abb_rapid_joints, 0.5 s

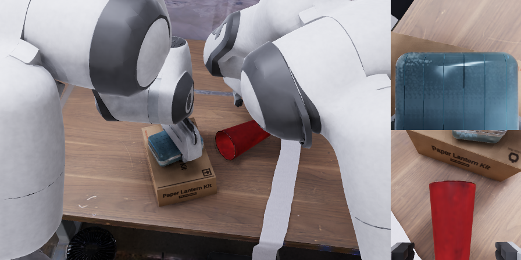R joints 45 34 -28 -109 31 133 -90, 583 -43 112, -8 10 -99, 74 68 1, 77. L joints -29 19 14 -136 -15 151 -82, 478 128 83, -6 -3 -100, 82 57 -7, 78. Camera -180 4 833, 69 8 -72, 12 -99 0
T_ROB_R: MoveAbsJ [44.5,34.2,-28.4,-108.6,31.1,132.5,-90.2], vmax, fine, tool0;
T_ROB_R: g_MoveTo 77.4;
T_ROB_L: MoveAbsJ [-29.0,19.0,14.1,-136.0,-15.3,150.8,-82.2], vmax, fine, tool0;
T_ROB_L: g_MoveTo 78.0;

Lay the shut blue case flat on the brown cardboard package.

T_ROB_R: MoveAbsJ [45.5,35.6,-28.7,-109.1,30.3,134.9,-88.7], vmax, fine, tool0;
T_ROB_R: g_MoveTo 78.0;
T_ROB_L: MoveAbsJ [-31.9,18.4,15.9,-138.6,-12.0,156.0,-86.1], vmax, fine, tool0;
